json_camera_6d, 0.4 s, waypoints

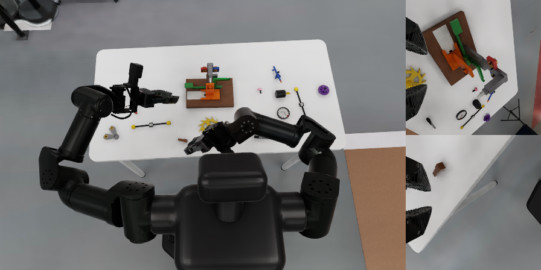R -66 53 1197, -58 22 79, -54 62 -57, 23. L -117 -159 1144, 73 -14 67, 67 38 -64, 45. Camera 1250, -1 -30 -95
{"right": {"position": [-0.066, 0.053, 1.197], "rotation": [0.615, 0.750, 0.242, -0.538, 0.624, -0.567], "gripper": 0.023}, "left": {"position": [-0.117, -0.159, 1.144], "rotation": [0.172, -0.914, -0.369, 0.667, 0.383, -0.639], "gripper": 0.045}}

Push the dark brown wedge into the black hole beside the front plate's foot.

{"right": {"position": [-0.076, 0.021, 1.233], "rotation": [0.847, 0.369, 0.383, -0.259, 0.915, -0.308], "gripper": 0.024}, "left": {"position": [-0.118, -0.159, 1.144], "rotation": [0.171, -0.913, -0.369, 0.666, 0.384, -0.639], "gripper": 0.044}}
